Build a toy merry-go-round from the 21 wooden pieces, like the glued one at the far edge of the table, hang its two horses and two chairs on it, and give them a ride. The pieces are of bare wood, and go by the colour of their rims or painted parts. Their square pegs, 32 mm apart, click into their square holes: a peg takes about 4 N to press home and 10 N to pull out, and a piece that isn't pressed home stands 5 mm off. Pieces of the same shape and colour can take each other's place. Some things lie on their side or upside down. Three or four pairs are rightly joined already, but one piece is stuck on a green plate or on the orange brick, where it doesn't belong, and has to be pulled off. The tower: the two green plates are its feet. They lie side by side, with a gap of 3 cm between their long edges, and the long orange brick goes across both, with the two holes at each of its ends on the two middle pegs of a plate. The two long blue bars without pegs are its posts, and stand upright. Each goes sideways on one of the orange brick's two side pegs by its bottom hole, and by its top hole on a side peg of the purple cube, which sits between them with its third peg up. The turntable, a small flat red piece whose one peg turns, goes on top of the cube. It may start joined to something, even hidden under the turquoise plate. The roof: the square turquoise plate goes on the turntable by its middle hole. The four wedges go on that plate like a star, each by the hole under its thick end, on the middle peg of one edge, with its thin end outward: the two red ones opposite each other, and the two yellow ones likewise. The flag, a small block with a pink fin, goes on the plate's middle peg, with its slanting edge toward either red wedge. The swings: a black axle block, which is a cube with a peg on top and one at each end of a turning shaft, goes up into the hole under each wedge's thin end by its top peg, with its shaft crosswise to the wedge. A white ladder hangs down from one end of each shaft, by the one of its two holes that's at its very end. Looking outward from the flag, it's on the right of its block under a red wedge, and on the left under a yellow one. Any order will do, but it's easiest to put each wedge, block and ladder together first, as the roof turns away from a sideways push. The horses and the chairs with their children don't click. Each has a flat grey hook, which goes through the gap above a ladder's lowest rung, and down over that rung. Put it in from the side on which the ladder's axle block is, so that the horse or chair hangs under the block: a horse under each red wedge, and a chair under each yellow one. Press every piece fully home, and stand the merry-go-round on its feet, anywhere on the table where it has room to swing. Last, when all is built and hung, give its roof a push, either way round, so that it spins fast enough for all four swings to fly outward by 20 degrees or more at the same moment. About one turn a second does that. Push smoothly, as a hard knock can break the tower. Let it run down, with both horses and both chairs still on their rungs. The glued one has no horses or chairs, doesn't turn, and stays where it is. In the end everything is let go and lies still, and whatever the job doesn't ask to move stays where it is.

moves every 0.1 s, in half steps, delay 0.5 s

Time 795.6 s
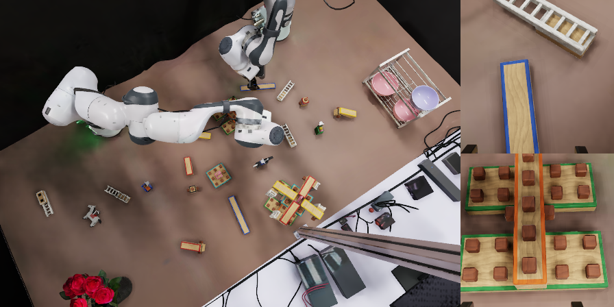C577 R511812358470586541581500558065e415734340 L531815418546589503497505400065e554668479

L486510503492490493500e481508485
L487510502493490495500e479508488
L493508499495492494500
L496506500496494496500
L498504501496494496500
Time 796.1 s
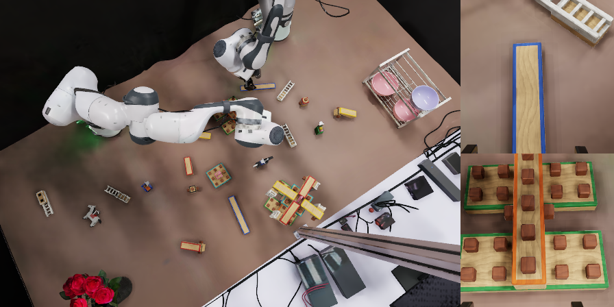C577 R511813358470586541581501559065e415735340 L527816419547588506505504400065e555670473

L501504502496494497500
L502504504496494497500
L502504504496494497500
L500502504
hold
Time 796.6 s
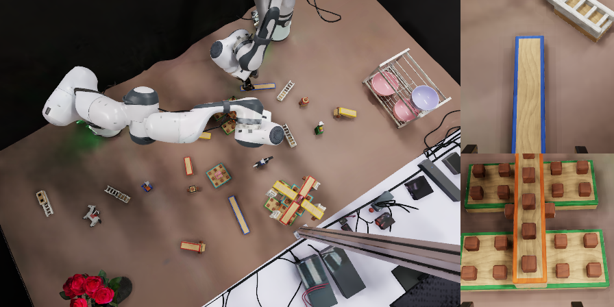C577 R511813358470586540581501559065e415735340 L525817419548587506507502400065e553671471

hold
hold
hold
hold
hold
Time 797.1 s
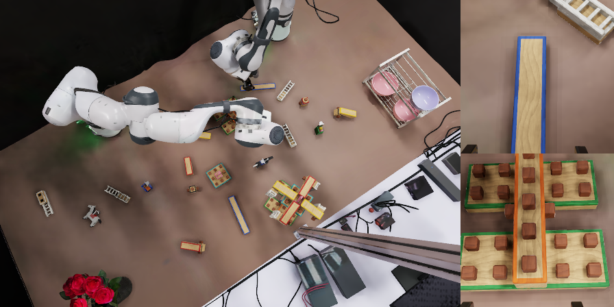C577 R511813358470586540581501559065e415735340 L525818419549587506509501400065e553671471

hold
hold
hold
R492512511 L513502500
R485520523 L528504502
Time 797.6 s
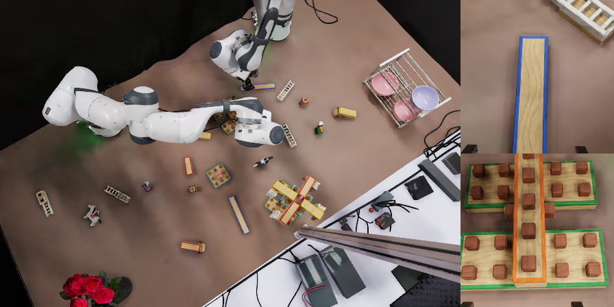C577 R512813358470587540581501559065e415735340 L525818419549587506510501401065e552671471

R476536532 L549510504
R470546538501500502500 L568514506
R466548535 L580520507
R467548532 L583524505496508502500
R472538525 L580530504496508502500
R479528520 L571530507496510502500
R486514512 L550522506497508504500e499492516
R490506507 L536526504497506504500e496498506
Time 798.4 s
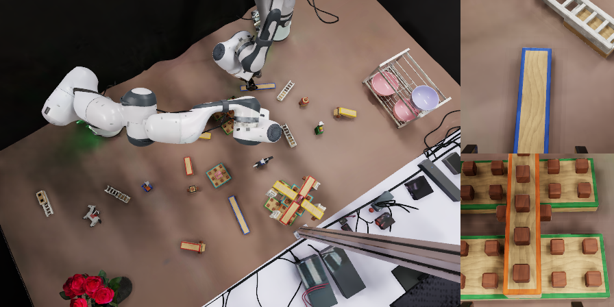C577 R510819362471587540580500559065e414732338 L530820420550586508513502401065e553671470

R494502505 L526526503497508504500
R496500504 L519526502496508502500
R497500504 L509522504497508504500
R497500504 L505524506497506504500
R497500504 L504526504497504504500
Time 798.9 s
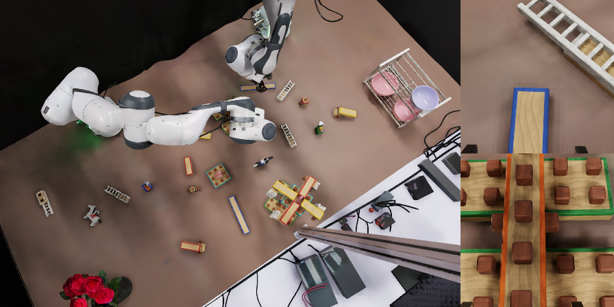C577 R506826366470586541580500560065e412731335 L543826421550586508513502401065e556672469

R497500504 L504528504
L503526505e489506492
L501524506e487506493
L500522504
L498518505
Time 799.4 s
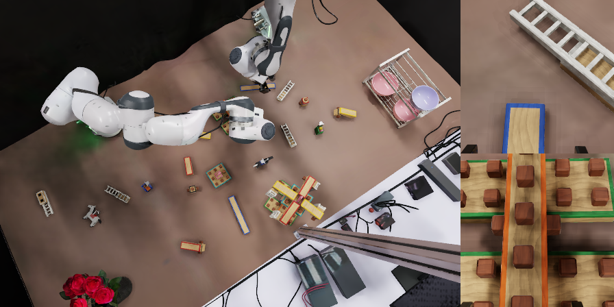C577 R505827366470586540580500560065e412731334 L547828421551586507510501401065e556672468

L498516505
L498514505
L497514504
L496512504
L496510504497504504500
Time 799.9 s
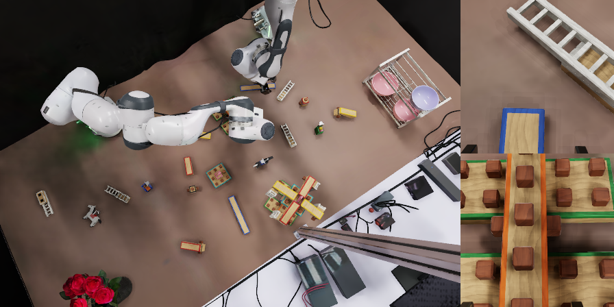C577 R505827367470586540580500560065e412730334 L548831421551586507511501401065e555673466

L496510504497504504500
L495510503
L496508506
L498506505
hold
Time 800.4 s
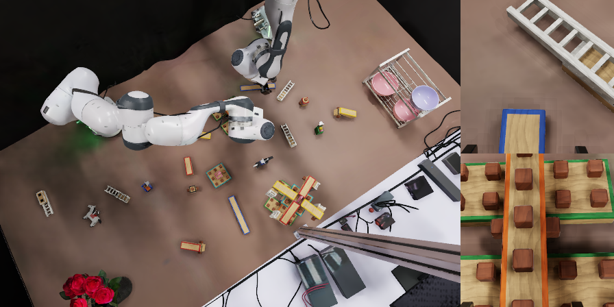C577 R505827367470586540581500559065e412730334 L549832421551586507510502401065e555674466

hold
hold
hold
hold
hold
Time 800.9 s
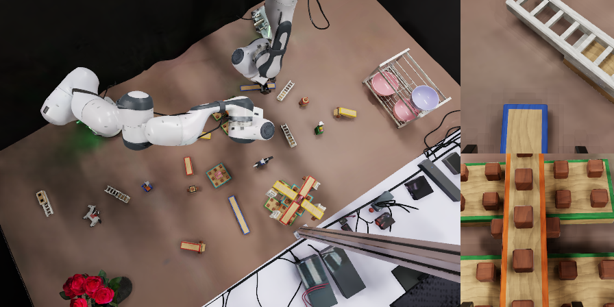C577 R505827367470586540581500559065e412730334 L548834422550587505509501400065e555674465

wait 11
R502502499500500500460 L501498497500500500460
R502502499500500500460 L501498497500500500460
R502502499500500500460 L501498497500500500460
R502502499500500500460 L500498500500500500460
R502502499500500500468 L500498500500500500469
R502502499500500500468 L500498500500500500469
R502502499500500500468 L500498500500500500469
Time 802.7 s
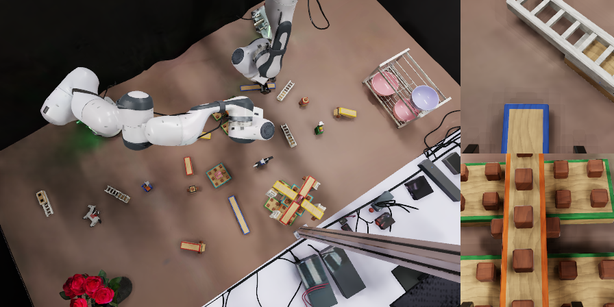C577 R505827367470586540581500559057e412730334 L548834422550587505509501400055e555674465

hold
hold
hold
hold
hold
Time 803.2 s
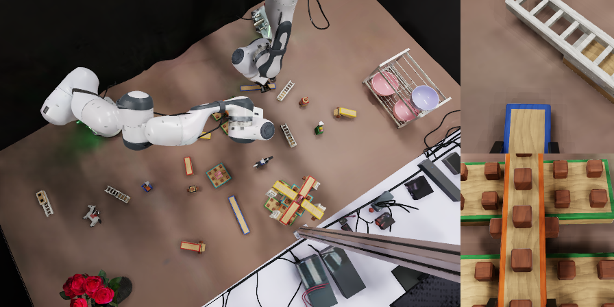C577 R505827367470587540581500559032e412730334 L548833421550587505509500400031e555674466

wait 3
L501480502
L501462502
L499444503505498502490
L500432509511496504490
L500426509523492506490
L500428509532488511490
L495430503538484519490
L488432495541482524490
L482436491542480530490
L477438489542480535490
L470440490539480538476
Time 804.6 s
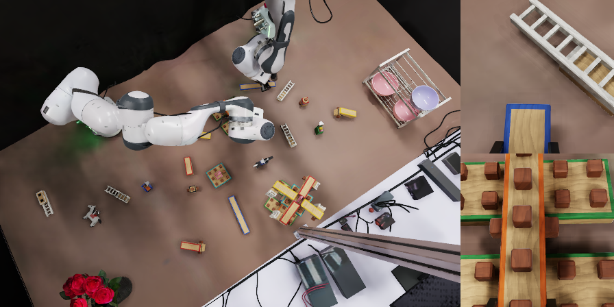C577 R505827366470587540581500559032e412730334 L547824420547588510512505401031e554670473

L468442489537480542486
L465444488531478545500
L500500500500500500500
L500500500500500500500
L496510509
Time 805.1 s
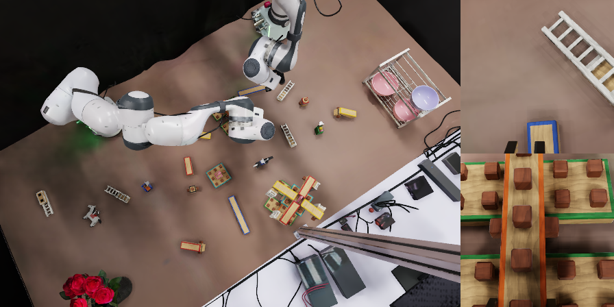C577 R506827366470587540581500559032e412730334 L546811419531588535522529407007e557668477

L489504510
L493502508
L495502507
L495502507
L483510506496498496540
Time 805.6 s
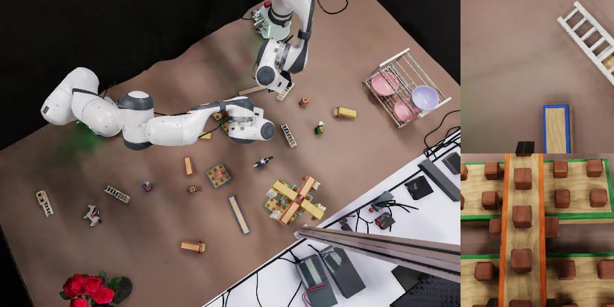C577 R506827366470587540581500559032e412730334 L544804417518588544523540411000e559668476

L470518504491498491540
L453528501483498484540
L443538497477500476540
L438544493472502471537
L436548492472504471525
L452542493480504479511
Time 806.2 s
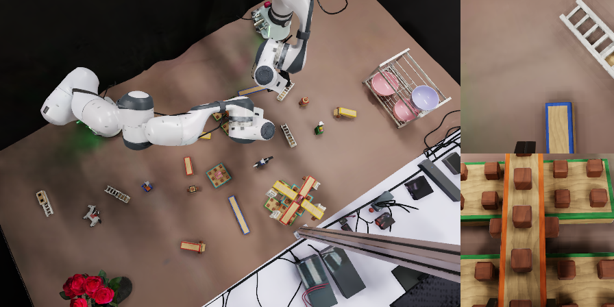C577 R506827366470587540581500559032e412730334 L544804417518588544523540411002e558668476

L457542490485502483500
L466540486486502485500
L469540482486500485500
L470536484489500487500
L470532484493502490500
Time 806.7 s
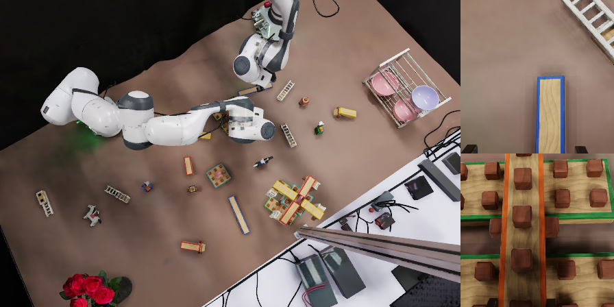C577 R506827366470587540581500559032e412730334 L532809418532590530529521407066e554669477

L471528483494502492500
L475526481494502492500
L476526483494502492500
L481522485495502494500e479516475
L482522487496500493500e475516477
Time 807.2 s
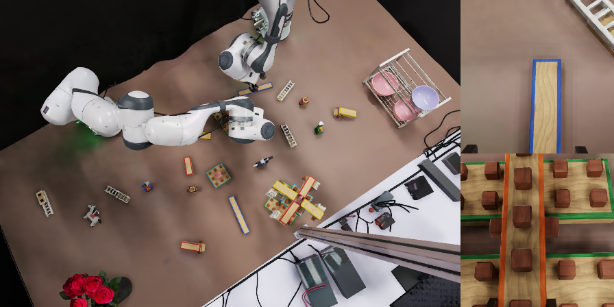C577 R506827366470587540581500559032e412730334 L527813418541589522530509405065e551670474

L483522484495500494500
L486522485496500496500
L490522485
L496520484
L500520482
